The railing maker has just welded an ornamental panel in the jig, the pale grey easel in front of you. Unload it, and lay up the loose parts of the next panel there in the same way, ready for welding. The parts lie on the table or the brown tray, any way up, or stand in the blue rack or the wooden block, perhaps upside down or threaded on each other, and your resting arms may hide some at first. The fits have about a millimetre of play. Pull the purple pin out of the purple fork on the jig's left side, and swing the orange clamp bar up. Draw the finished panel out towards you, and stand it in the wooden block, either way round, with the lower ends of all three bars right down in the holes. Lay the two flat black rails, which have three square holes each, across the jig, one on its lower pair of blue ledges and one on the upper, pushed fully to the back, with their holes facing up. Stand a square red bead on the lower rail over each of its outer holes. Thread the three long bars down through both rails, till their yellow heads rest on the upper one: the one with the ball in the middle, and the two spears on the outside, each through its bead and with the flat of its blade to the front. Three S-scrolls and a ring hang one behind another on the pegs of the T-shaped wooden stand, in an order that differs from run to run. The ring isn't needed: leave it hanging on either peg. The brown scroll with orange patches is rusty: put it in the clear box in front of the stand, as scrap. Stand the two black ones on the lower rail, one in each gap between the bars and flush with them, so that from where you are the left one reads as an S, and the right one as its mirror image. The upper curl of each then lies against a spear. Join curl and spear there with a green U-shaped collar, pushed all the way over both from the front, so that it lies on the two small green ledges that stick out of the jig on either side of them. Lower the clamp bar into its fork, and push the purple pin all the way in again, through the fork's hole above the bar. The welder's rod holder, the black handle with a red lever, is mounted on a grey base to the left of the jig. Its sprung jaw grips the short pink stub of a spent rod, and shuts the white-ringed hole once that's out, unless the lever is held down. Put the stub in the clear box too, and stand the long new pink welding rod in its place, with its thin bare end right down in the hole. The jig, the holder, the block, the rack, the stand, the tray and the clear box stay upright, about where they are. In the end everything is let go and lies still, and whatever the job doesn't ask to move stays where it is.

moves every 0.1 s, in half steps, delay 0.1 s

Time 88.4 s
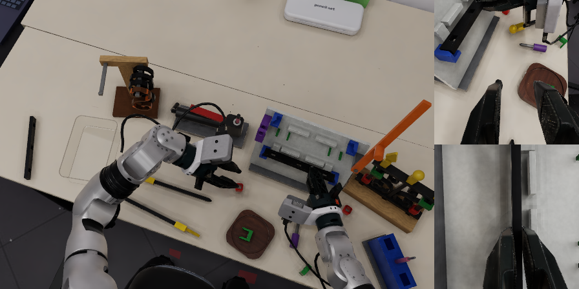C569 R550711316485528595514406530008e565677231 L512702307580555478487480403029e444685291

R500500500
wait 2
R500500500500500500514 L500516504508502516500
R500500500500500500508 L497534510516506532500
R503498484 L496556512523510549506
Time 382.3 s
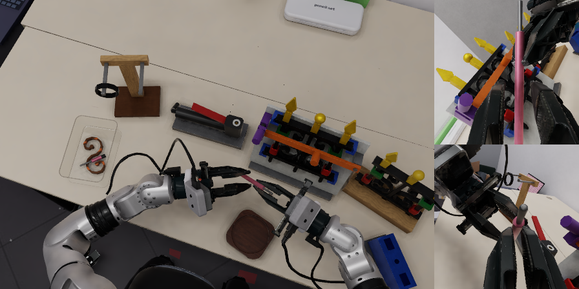C569 R517686301417499556554473580007e566673233 L517689304599491507511566425023e430696276

L501502502500500500477
L500502500502500499491
L499502503503498501494
L499502503503498501494
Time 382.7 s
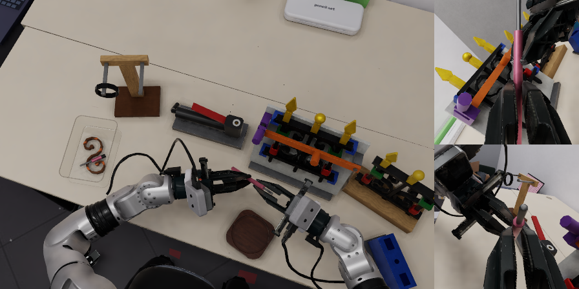C569 R517686301417499556554473580007e566673233 L517689304599491507511565425007e430696276

L499500503502500499494
R500500500500500500514
R499500498500500500512
R517500489500500500508
R535498479
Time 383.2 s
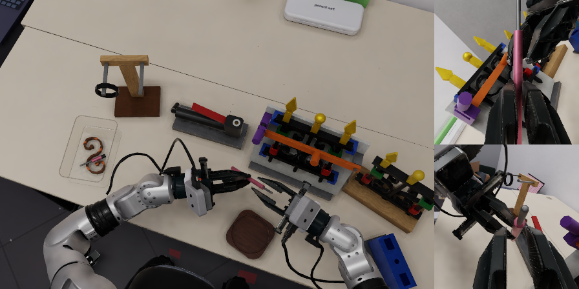C569 R517685301417499556554473580018e566673232 L516689304599491507511566425007e430696276

R538500477496500501500
R532502482494498502500
R518504491494498502500 L473502497517496506494
R512504498 L449506495532494512494
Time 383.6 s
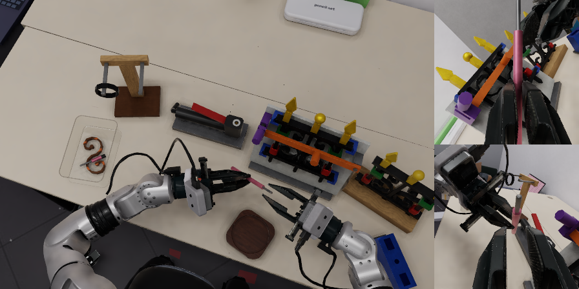C569 R522685297416499555553474581018e566671230 L515690305599492508511567427007e428695276

R506504500 L443504489550498520494
R506506498 L455498487560506523494
R491502505484498497500 L467498487568512528494
R475500513471494496500 L475500486572516533494
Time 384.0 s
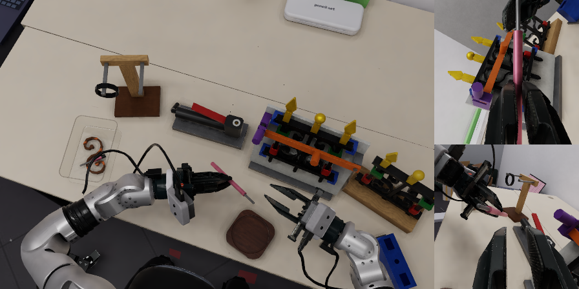C569 R522685298416500554553476581018e566670231 L506691304600505506498589454007e421689275

R462498518457494493500 L484504487576518538494
R459504517447496490500 L488506490577518540494
R459506517444500487500 L492510495575518541494
R463508520441504485500 L492512496574516543494
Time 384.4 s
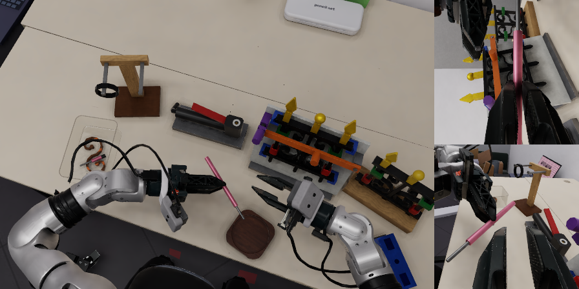C569 R515681302414517549548493587018e566664236 L504691301596527501473596501007e419682278

R465512521440508482505 L491520503571514548494
R470514522440512477505 L486528509568514552494
R480516520439514474500 L481536518565512555494
R484516514438512472500 L475544520564510557494
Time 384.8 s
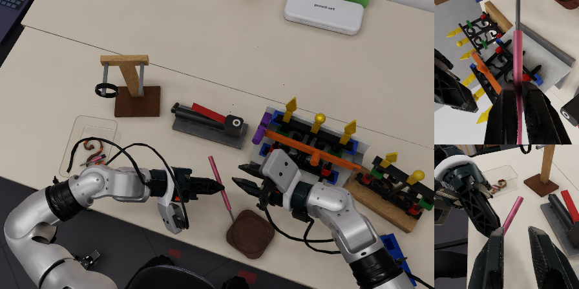C569 R506680305419543541550514585022e561657246 L503694302585553509449574544007e420677281

R490516512439512474500 L473542520563510554494
R496516512442512475500 L475540520561512550494
R508514510462512484500e462488542 L477534519555512544494
R513508506481510494500e485504518 L478528517549512540494
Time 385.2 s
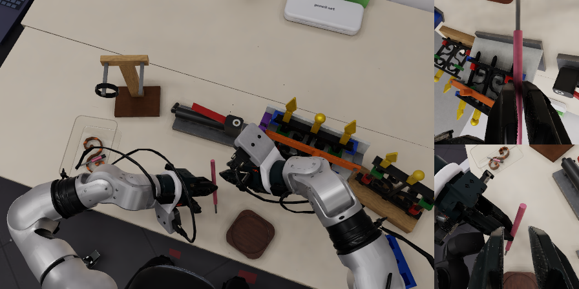C569 R502682306429565525556532576022e553650256 L499700304567570525437535570007e423674284

R517504505495508498500 L485518512530506523494
R508500505 L492510507512502510494
R509502507 L496504506
R507502508 L498504505
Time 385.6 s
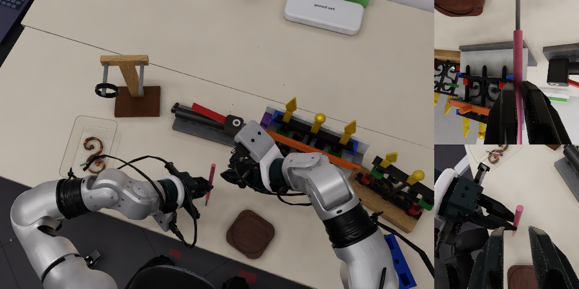C569 R503682306429566525558534574022e552651258 L497702305561572532438520576007e424673286

R507502506 L498502505
R507502506 L498502507
R507502506 L498500507
R507502506 L498500507
R507502506 L498500505
R507502506 L498502505
R507502506 L498500507
R506502504 L498502507
R503500503 L498502505
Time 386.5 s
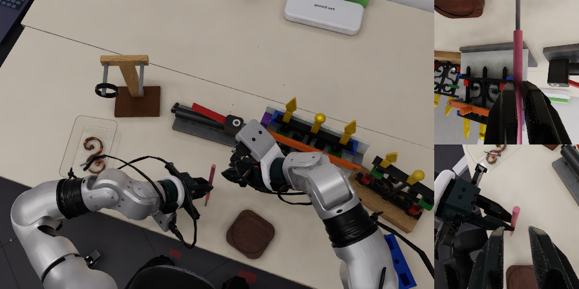C569 R504682306430566526559533574022e552651258 L497702305561573532438519576007e424673286

L498500505
L498500507
L498502507
L498502507
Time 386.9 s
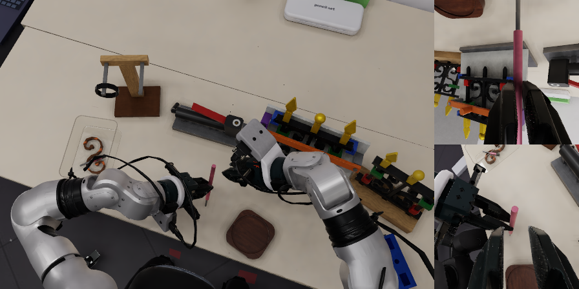C569 R504682307430567526559533574022e552651258 L497702305561573531438519576007e424673286

L498500505
L498500505
L498500507
L498502507
L498502507
L498500507
L498500507
L498500507
R493508505501500502500 L498500505
R486516507500502504500 L498500507
R481518511498504507500 L498500507
R477516508496504508500 L498500507
R483508506498502507500 L498500507
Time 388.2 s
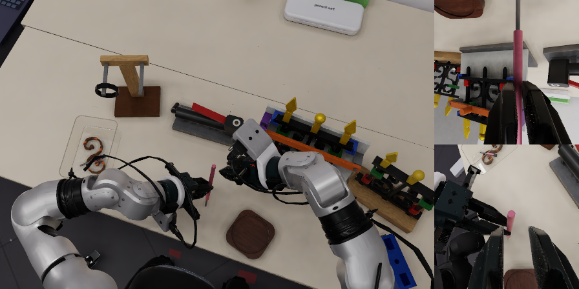C569 R502685308430566527560533573022e551652259 L497702305561573532438519576007e424673286

R487508505498502505500 L498500507
R486508503 L498500507
R484510504498502505500e497524510 L498500505
R490506502498502505500e500524506 L498500505
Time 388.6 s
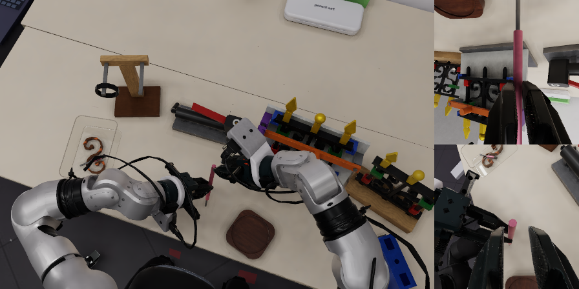C569 R499687309429565527560535572022e550654261 L497702305561573532438519576007e424673286

R492506503 L498500507
R493506505 L498500507
R494508502 L498500507
R498504501 L498500507
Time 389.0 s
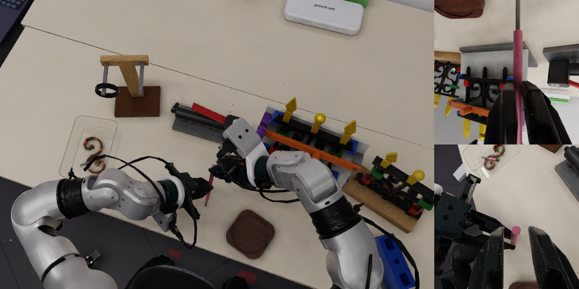C569 R498688310429565527560536572022e550657262 L497702305561573532438519576007e424673286

L498500507
R500502500501500502477 L498500507
R499502498501498502477 L498500505
R499502498501498502490 L498500505
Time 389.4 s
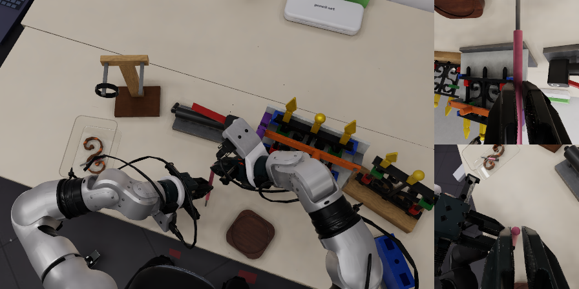C569 R498688310428564527560536572008e550657262 L497702305561573532438519576007e424673286

R500502500500500500493 L498500507
R500502500500500500493 L498500507
R500502500500500500493 L498500507
L498500505
L498500505
L498500505
L498500507
L498500507
L498500507
L498500505
L498500505
L498500505
L498500505
L498500505
L500500504
L500500504
L500500504
L500500504
L500500504
L500500504
L500500504
L500500504
hold
L501500502500498500514
L501500502500498500513
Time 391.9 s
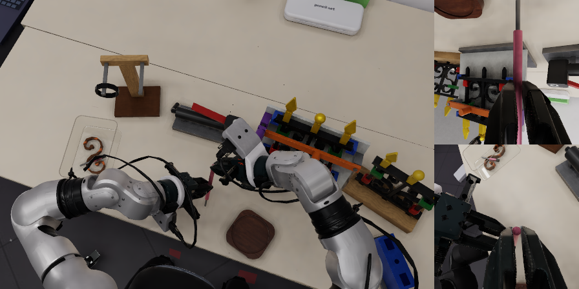C569 R498688310428564527560536572008e550657262 L497702305561573532438519576009e424673286

L498500501500500500509
hold
hold
hold
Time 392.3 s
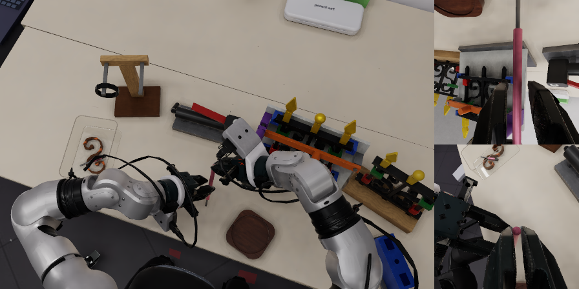C569 R498688310429565527560536572008e550657262 L498702305561572532437520576019e423673285

L485486495
L472472489
L468466484494496496500
L472468481488494492500
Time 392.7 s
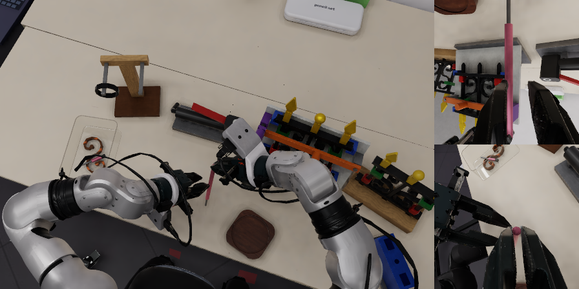C569 R498688310429564527560536572008e549657262 L493699305560573534436518574019e420670283

R503482526511506496493 L479476495474484482500
R508466555524514491493 L485480510464476473500
R513448587536524487493 L488486526453464464495
R515438599539532485493 L487486541449454459495
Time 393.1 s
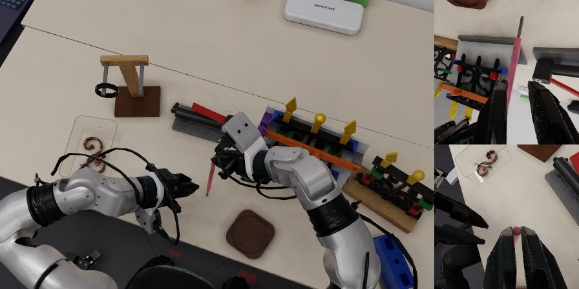C569 R498684317433564538565526571008e547655263 L489696306564571529430539560017e416667278

R528428611540544487493 L493488551444448457494
R541422617540554487493 L498492558441444456500
R552440606527564488493 L503496567440444454500
R563462596517570489493 L504504573439442456500
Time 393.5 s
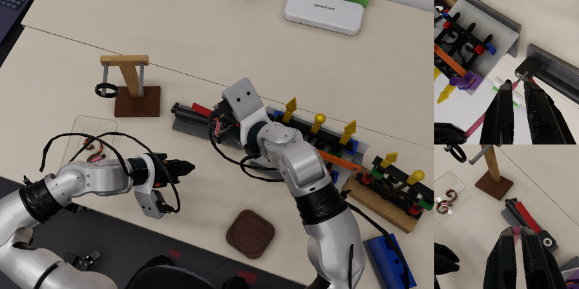C569 R503673336454557568584505553008e539651267 L488695315573562528432571518011e415669277

R560500563500562489493 L508508578441442456500
R550524537490552491493 L510512578441444456500
R533532515491532493493 L511514575441446456495
R522532507496516495493 L511512571440450454495
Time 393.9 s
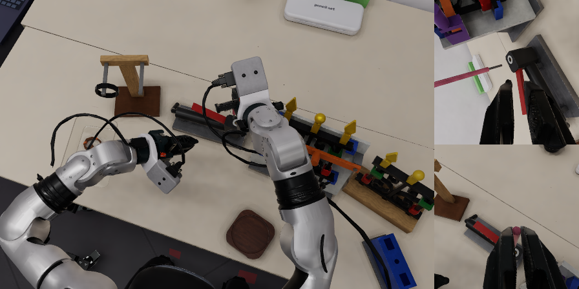C569 R510675344481561577597500524008e532650269 L490698329578552533456585469007e420677280

R507518502 L509512559440452452493
R503508501e505514502 L505512547439456450500
L502508533438458448500
R505498502 L499508526434460448500
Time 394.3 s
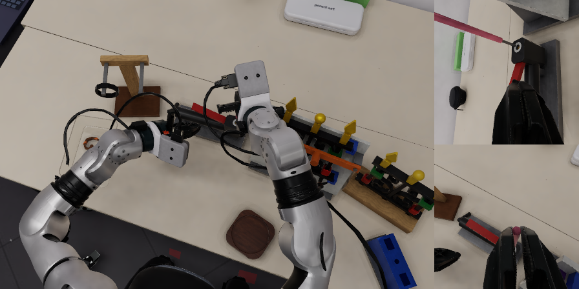C569 R511678345482561577597501523008e532652270 L491702338582543538494573432000e424684282

L500506523431460453500
L501502525428460456500
L505504537429460464500
L511502547431460468500
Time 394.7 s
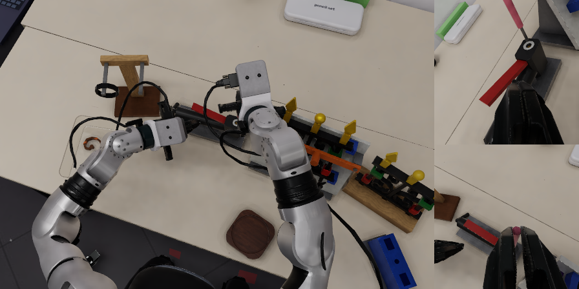C569 R512678345482561577598500522008e532653270 L492704342582538542529535411000e429687283

L512504551437464474500
L510508550443468478500
L505504530465482487500
L502500512485492495500
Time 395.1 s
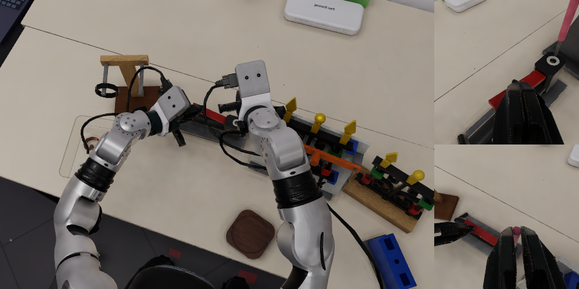C569 R512678345483561577598499522008e532652270 L493706351578543545550500413000e436686288

L504496499
L510488498
L510488498
L509488497
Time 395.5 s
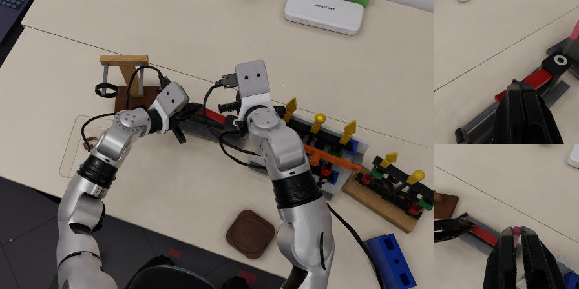C569 R512678345483561577598499522008e532652270 L492707351577544546551499414000e437686289

L509488497
L511486496
L511486496
L511486496
L511486496
L509486497
L508488499
L506492500
L504494500
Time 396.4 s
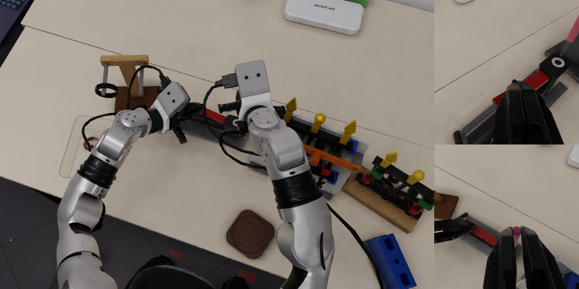C569 R512678345483561577598499522008e532652270 L493706351578543545551499414000e437686289

L504496499
L504496499
L504496499
L504496499
L504496499
L504496499
L502496499
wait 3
R497500497 L497512499
R494500496503500501493 L494524496
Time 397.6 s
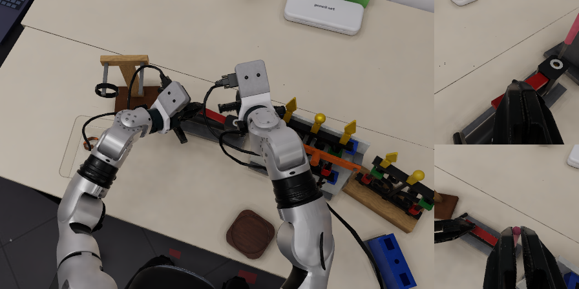C569 R512678345483561577597498522008e532653270 L494706350579542545550499413000e437686289

R492500496 L493524498
R492500496 L491526499
R494500496 L488526502499500503500
R494502496 L490524502
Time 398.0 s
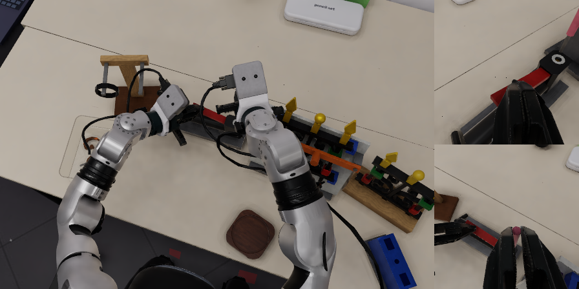C569 R511677344484560579597497522008e533653270 L493708350580541545549499413000e437687288

R495504498 L488528502
R499506498 L487530500
R501506497 L487530500
R499506498 L489526500
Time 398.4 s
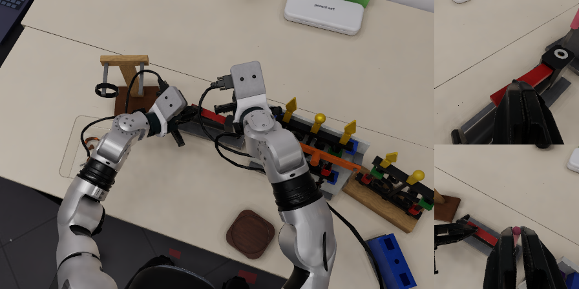C569 R510677344484560579597497522008e533653270 L492710350580541544549499413000e437687287

R499506498 L490526502
R499506498 L488530502
R499506498 L488528502
R499506498 L489522500
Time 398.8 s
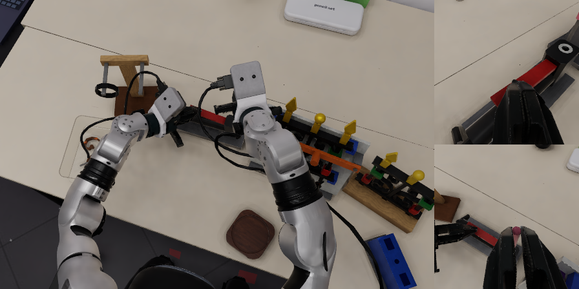C569 R510677344484560579597497523008e533653270 L491712351580540544549499413000e437688287

R499506498 L491520499
R501506497 L493518498
R499506498 L493518498
R499504498 L493518498
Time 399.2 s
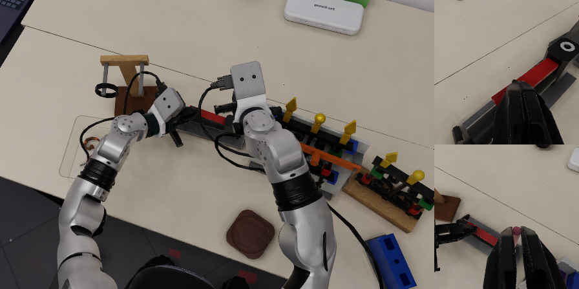C569 R510677344483560578597498523008e533653270 L491712351580540544549499413000e437688287

R502504499 L493518498
R502504499 L493516498
R502504499 L493516498
R502504499 L493516498
R502504499 L493516498
R502504499 L493516498
R502504499 L493516498
R502504499 L495516498
L495512498
L497508499
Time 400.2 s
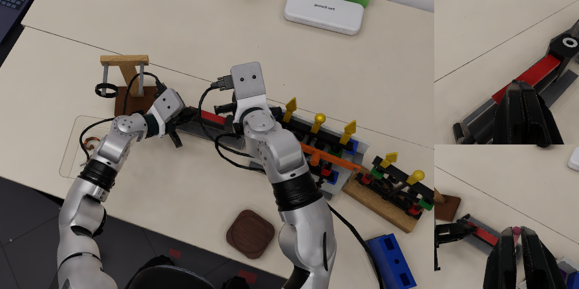C569 R510677344483560578597498522008e533653270 L490713351579542545549499413000e437688287

L499506498
L499506498
L499504498
L499504498
L499504498
L499504498
L499504498
L499504498
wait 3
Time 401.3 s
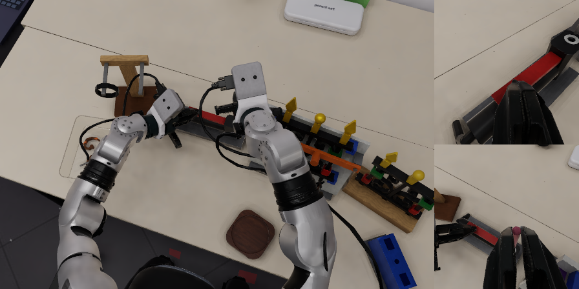C569 R510677344483560578597499522008e533653270 L490714351579542545550499413000e437688287

hold
R497498499
R497496499497500499493
R497496499
R502494499496500500493
R497496499
hold
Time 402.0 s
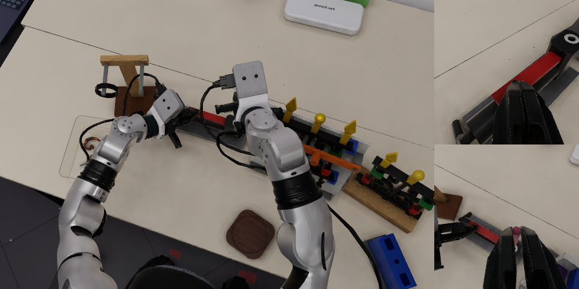C569 R510677344482562576598501522008e532652270 L490714351579542545550499413000e437688287

hold
hold
hold
hold
hold
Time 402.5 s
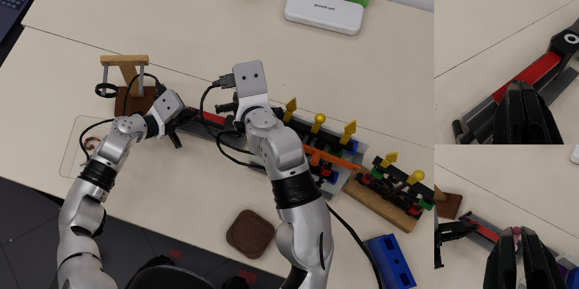C569 R510677344483562576598500522008e531652270 L490714351579542545550499413000e437688287

hold
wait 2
R500500500499500503493
R503500501
R503502501495500504493
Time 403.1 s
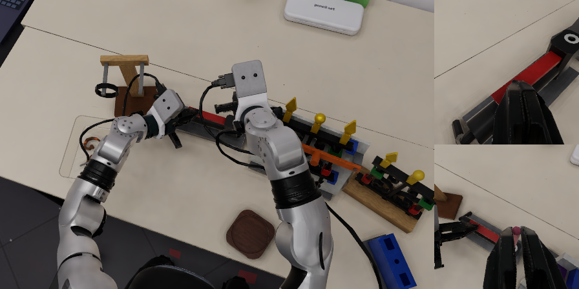C569 R510677344482562576597501522008e531651270 L490714351579542545550499413000e437688287

R503502501
R505508502
R507514502496502501493
R504516500
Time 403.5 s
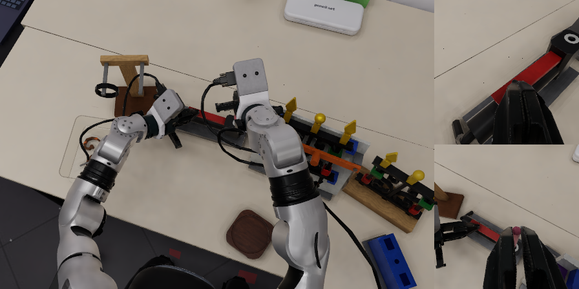C569 R510677344481563575597502523008e530651270 L490714351579542545550499413000e437688287

R504518500499502503493
R504518500
R503514501
R498512501
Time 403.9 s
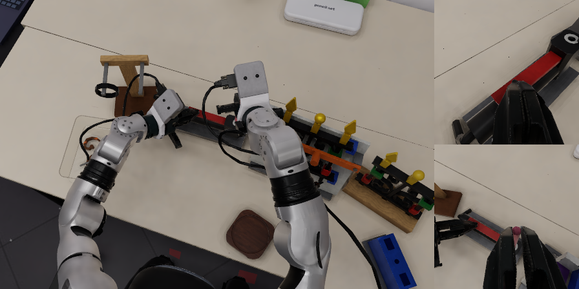C569 R510679344481563575597502523008e531652270 L490714351579542545550499413000e437688287

R500518500
R502522499
R500500500500500500493
R500500500
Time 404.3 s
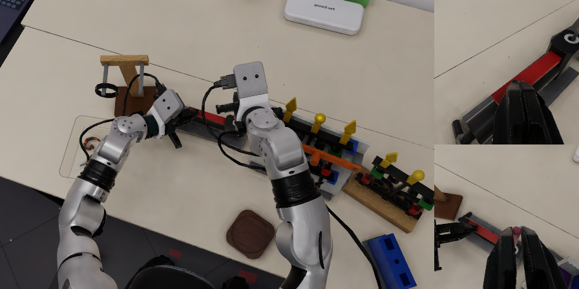C569 R510679345481562576597502523008e531653270 L490714351579542545550499413000e437688287

R502504499
hold
hold
hold
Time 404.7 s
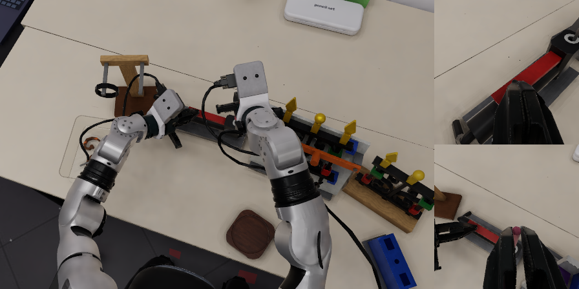C569 R510679345482562576597502522008e531653270 L490714351579542545550499413000e437688287

R500494500
R499484498502500499493
R501490497
R502498495500500500493
R502502495
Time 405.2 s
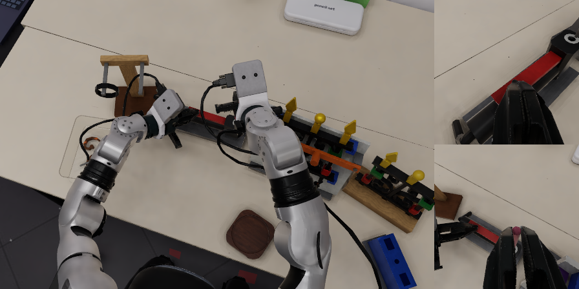C569 R510678344482562576597500523008e531652270 L490714351579542545550499413000e437688287

R504506494
R502506495
R500504496
R500504496
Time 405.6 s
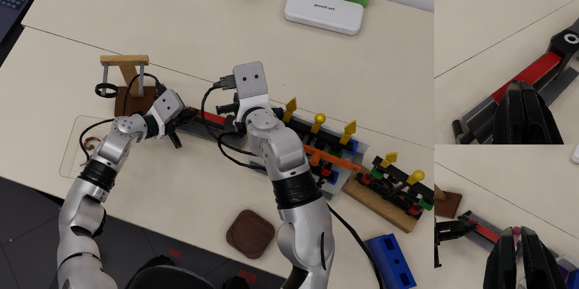C569 R510678344482562576597500523008e532653270 L490714351579542545550499413000e437688287

R501502497
hold
hold
hold
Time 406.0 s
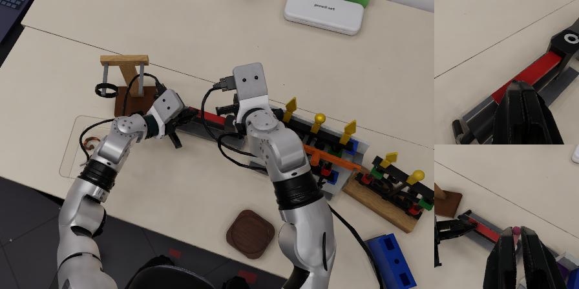C569 R510679343482562576597500523008e532653270 L490714351579542545550499413000e437688287

R502502499495500504493
R500502500492498503493
R504506499
R504512500
R503512501500500500493
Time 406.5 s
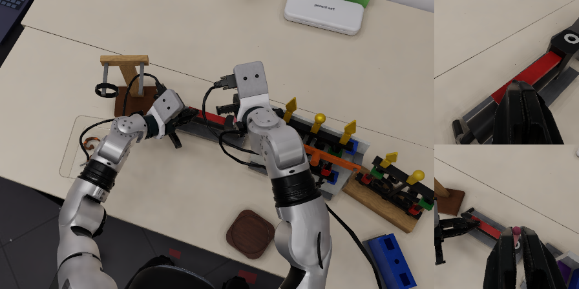C569 R510679343480564574597503524008e531652270 L490714351579542545550499413000e437688287

R503512501
R503516501
R504520499
R500500500500500500493
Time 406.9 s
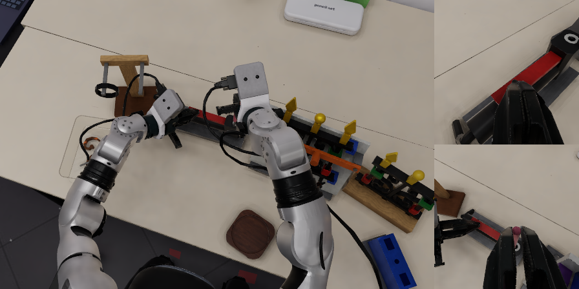C569 R510679344479563575597503524008e532653270 L490714351579542545550499413000e437688287

R500500500
hold
hold
hold
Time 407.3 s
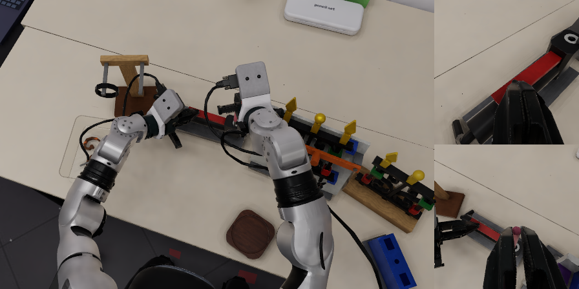C569 R511679344479563575597504523008e532653270 L490714351579542545550499413000e437688287

hold
hold
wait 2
R500494500
R499484498
